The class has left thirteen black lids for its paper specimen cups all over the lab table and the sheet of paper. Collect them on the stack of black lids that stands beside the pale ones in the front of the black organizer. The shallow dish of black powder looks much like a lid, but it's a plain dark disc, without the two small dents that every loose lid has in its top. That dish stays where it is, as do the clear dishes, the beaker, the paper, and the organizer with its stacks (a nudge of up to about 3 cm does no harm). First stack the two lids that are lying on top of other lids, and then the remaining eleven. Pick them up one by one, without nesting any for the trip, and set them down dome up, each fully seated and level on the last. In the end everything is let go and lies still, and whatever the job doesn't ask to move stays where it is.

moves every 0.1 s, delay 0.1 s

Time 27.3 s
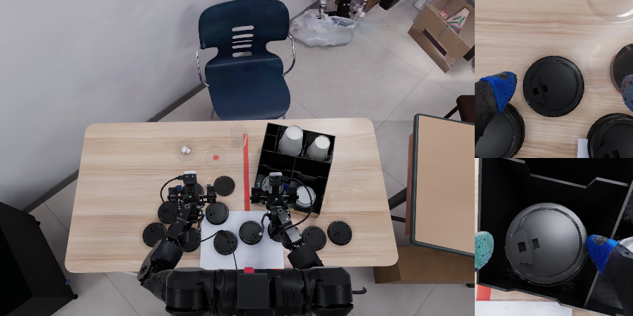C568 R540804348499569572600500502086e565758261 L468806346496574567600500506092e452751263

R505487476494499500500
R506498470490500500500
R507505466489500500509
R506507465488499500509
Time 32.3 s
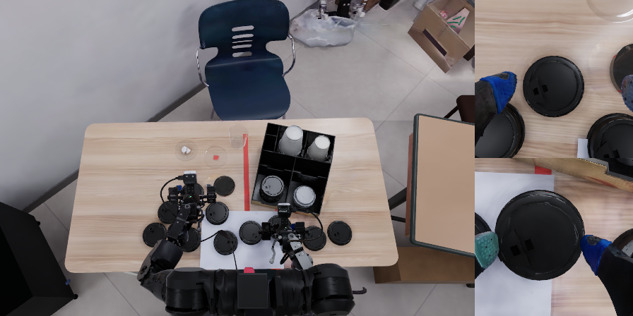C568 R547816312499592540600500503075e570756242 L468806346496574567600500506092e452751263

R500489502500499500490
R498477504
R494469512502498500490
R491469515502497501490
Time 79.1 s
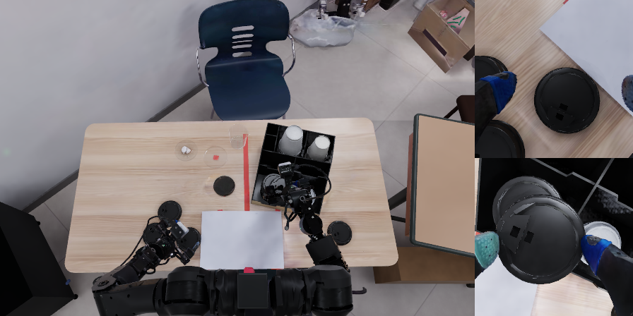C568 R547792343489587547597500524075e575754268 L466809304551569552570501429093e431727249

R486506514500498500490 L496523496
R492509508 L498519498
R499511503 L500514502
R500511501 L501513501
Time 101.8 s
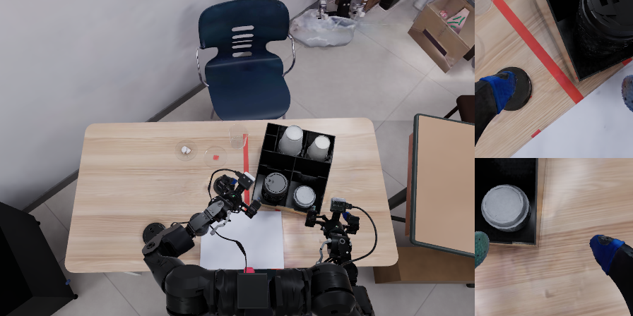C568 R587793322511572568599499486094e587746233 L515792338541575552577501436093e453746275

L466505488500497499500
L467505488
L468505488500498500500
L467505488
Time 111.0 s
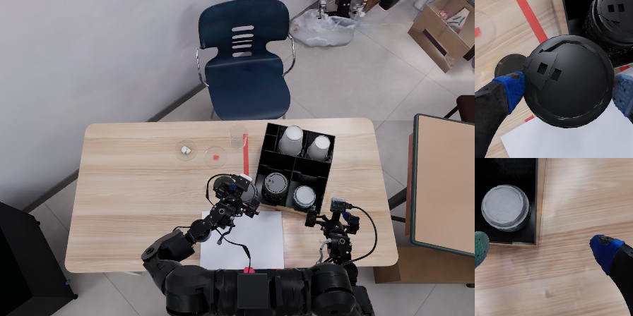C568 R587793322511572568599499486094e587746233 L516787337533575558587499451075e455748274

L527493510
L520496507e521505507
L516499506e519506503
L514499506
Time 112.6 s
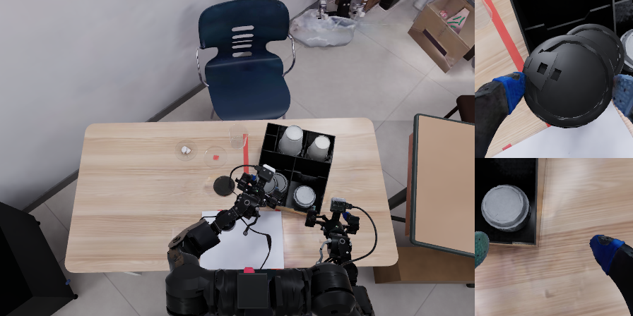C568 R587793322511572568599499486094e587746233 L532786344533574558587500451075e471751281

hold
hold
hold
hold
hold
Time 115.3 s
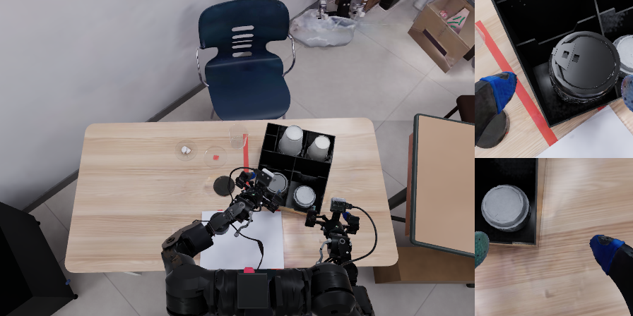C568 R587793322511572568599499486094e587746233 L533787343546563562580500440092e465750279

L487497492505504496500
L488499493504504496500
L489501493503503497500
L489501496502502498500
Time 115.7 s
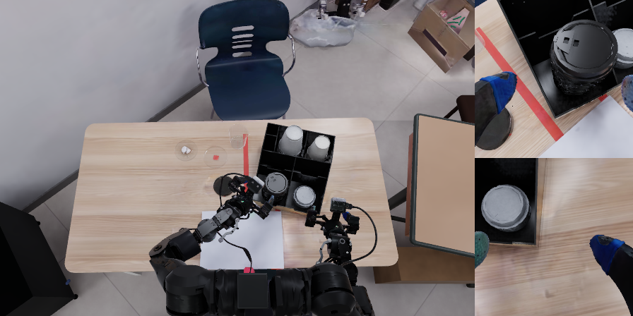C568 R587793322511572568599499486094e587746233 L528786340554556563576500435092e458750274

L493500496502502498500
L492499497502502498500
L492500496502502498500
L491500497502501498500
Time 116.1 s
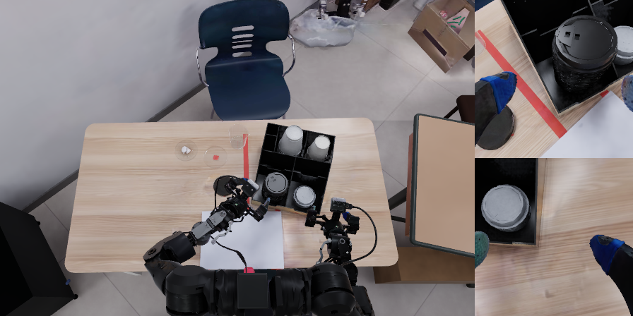C568 R587793322511572568599499486094e587746233 L526786338558553562573500432092e454749272

L494500497502501499500
L496500498
L498500499
hold
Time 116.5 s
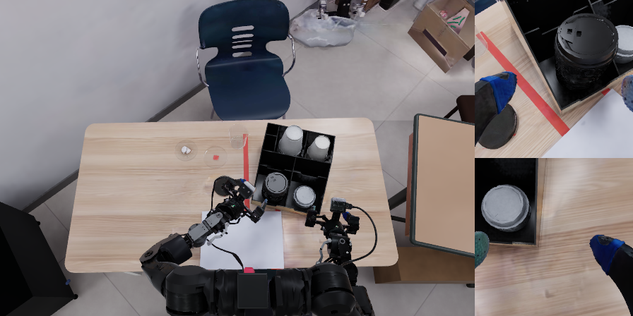C568 R587793322511572568599499486094e587746233 L524786338559551563573500431092e453748270

hold
hold
hold
hold
hold
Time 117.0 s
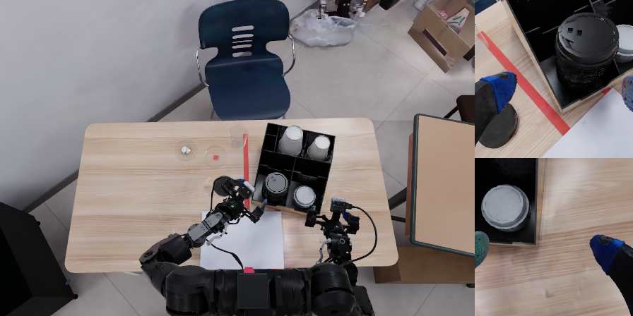C568 R587793322511572568599499486094e587746233 L524786338559551563573501431092e452748270

hold
hold
hold
hold
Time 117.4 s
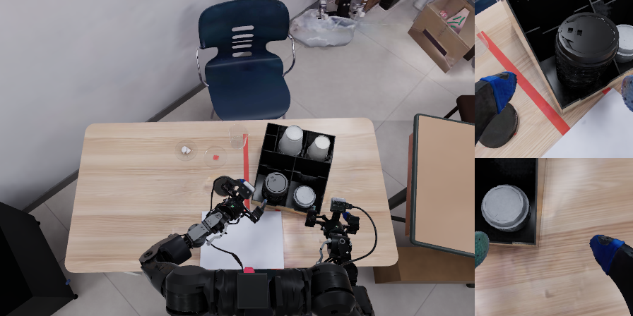C568 R587793322511572568599499486094e587746233 L524786337559551563573501431092e452748270

hold
hold
hold
hold
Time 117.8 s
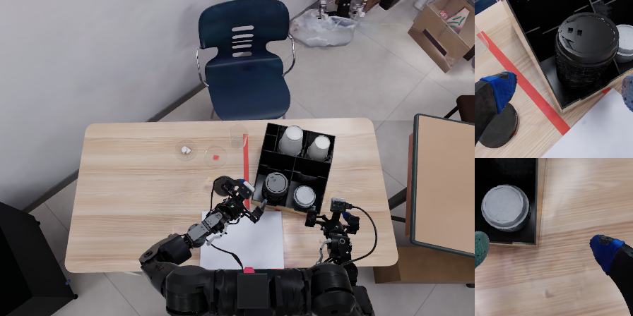C568 R587793322511572568599499486094e587746233 L524786337559551563573501431092e452748270

hold
hold
hold
hold
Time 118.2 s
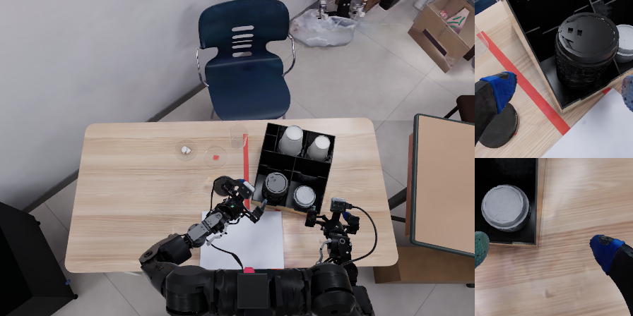C568 R587793322511572568599499486094e587746233 L524786337559551563573501431092e452748270

done
